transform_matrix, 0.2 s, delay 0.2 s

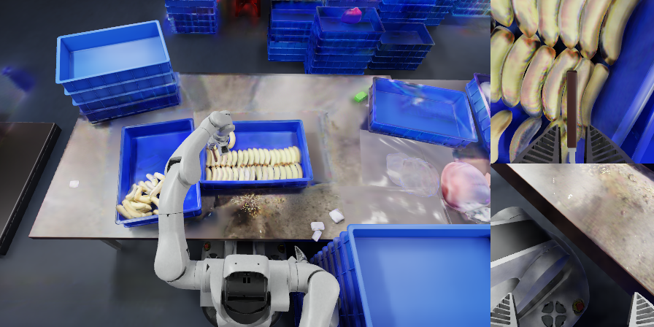R 139 -200 20, 56 26 -79, 67 -70 24, 119. L 681 178 135, 26 24 -94, -38 92 13, 26. Camera -123 16 1330, 51 -1 -86, 2 -100 2
right matrix: 0.494 0.669 0.555 0.139 0.660 -0.704 0.262 -0.200 0.566 0.237 -0.789 0.020; gripper: 0.119
left matrix: -0.890 -0.376 0.260 0.681 -0.318 0.918 0.237 0.178 -0.328 0.128 -0.936 0.135; gripper: 0.026

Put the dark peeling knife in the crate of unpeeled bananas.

right matrix: 0.495 0.668 0.555 0.139 0.660 -0.705 0.260 -0.200 0.565 0.238 -0.790 0.020
left matrix: -0.891 -0.372 0.259 0.681 -0.314 0.918 0.241 0.178 -0.327 0.133 -0.935 0.129; gripper: 0.028
